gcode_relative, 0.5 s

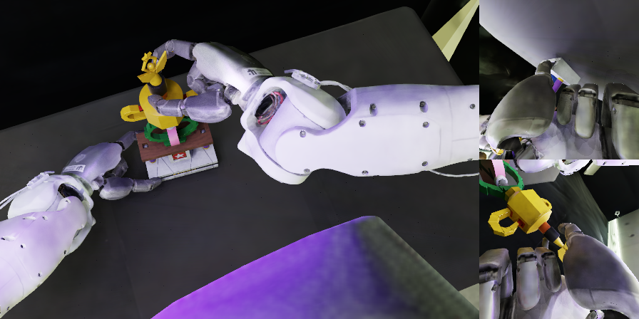R 527 15 274, 35 85 -40, -92 39 1, 35, tips -32 -74 201, -27 -115 199, -14 -76 99, 6 -79 90, 22 -88 79. L 533 79 20, -6 -64 -77, 100 -10 1, 69, tips -54 58 199, -52 142 199, -18 73 100, 1 74 93, 22 80 85. Camera 187 29 789, 35 -14 -93, -37 -93 0

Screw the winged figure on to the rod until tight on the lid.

T1 G91 G1 X0.0 Y0.5 Z-0.8 A-0.1 B-0.2 C5.5 S39.2
T1 M100 (thumb) -0.4 1.2 0.4
T1 M100 (index) -0.3 -0.9 0.3
T2 G91 G1 X0.0 Y0.0 Z0.0 A0.0 B0.0 C0.0 S27.0
